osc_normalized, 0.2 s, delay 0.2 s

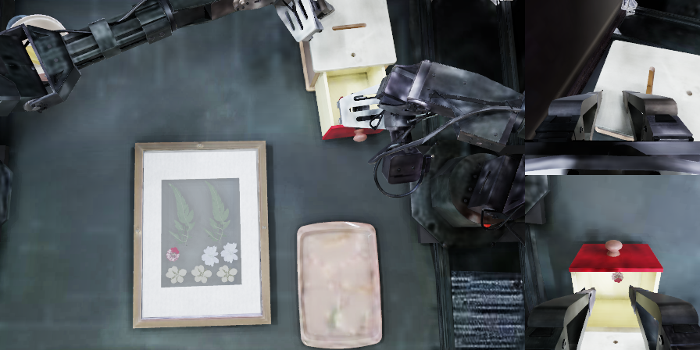R 125 -265 132, 14 0 -99, -12 99 -1, 34. L 328 -198 122, 30 -73 -62, -93 -38 -1, 24. Camera -79 -55 810, 14 -4 -99, -1 -100 4

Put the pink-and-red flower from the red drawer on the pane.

[0.078, 0.016, 0.000, -0.004, 0.049, 0.000, -0.13, 0.002, 0.004, 0.003, 0.000, 0.000, 0.000, 0.23]
